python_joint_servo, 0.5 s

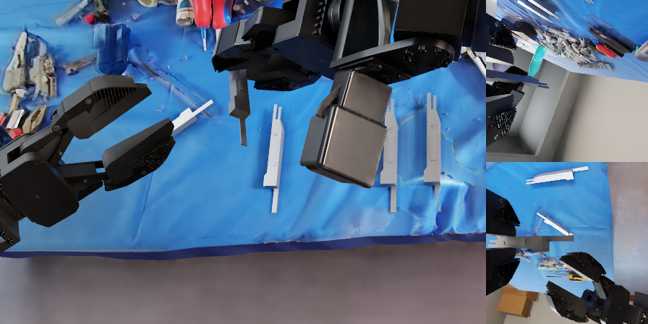R joints -65 -40 60 -95 23 -36 43, 471 57 211, 14 81 -57, -2 58 81, 14. L joints 17 56 3 -120 163 26 13, 428 152 207, 62 -78 -10, 32 14 94, 38. Camera 157 -195 708, 36 40 -84, 16 -92 -36
right.servo_j([-1.129, -0.698, 1.055, -1.663, 0.397, -0.635, 0.743])
right.gripper.move(0.014)
left.servo_j([0.303, 0.981, 0.055, -2.093, 2.838, 0.453, 0.221])
left.gripper.move(0.038)

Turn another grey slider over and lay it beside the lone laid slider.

right.servo_j([-1.228, -0.516, 1.365, -1.679, 0.648, -0.361, 1.026])
right.gripper.move(0.000)
left.gripper.move(0.039)
